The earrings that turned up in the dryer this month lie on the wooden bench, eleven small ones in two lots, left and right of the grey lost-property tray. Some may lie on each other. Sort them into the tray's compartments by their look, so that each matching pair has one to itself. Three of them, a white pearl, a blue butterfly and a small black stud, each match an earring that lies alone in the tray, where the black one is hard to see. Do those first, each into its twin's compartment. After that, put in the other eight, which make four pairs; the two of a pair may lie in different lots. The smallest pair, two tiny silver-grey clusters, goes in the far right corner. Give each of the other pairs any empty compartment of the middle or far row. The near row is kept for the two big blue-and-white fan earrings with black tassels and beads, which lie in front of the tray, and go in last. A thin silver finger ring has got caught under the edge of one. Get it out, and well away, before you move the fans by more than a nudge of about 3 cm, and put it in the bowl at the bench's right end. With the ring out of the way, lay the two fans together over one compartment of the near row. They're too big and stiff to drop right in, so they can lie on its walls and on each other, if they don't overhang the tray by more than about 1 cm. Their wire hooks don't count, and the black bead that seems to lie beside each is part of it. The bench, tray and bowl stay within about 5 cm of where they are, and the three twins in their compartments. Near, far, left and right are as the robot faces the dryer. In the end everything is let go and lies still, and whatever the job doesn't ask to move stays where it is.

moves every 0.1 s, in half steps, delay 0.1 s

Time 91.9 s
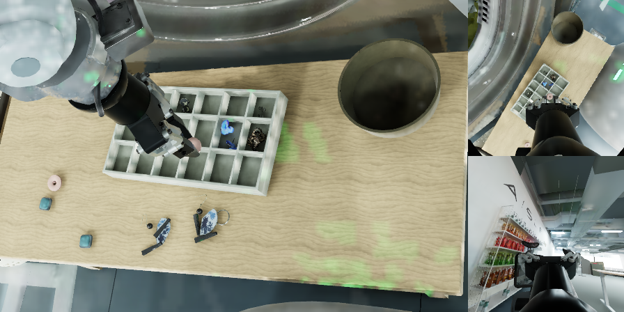C559 R669499178589456512508489401099e541599150 L411664322500600499539499408021e377506305

L458506542
L470508536
L476510524500502502500
L479512518
L488508510
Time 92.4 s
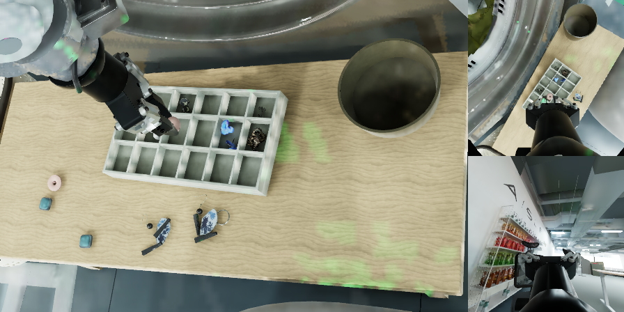C559 R669499178589456512508489401099e541599150 L403666331499600499537500407021e377507306

L494512503
L498516498
L498520498
L498518500
L500518500
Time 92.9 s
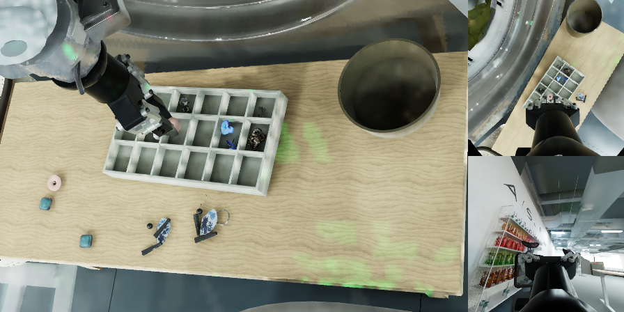C559 R669499178589456512508489401099e541599150 L402669331499600499537500407021e378509307

L500516502
L500510500500502500514
L500506500500502500507
L502502500500500500505
hold
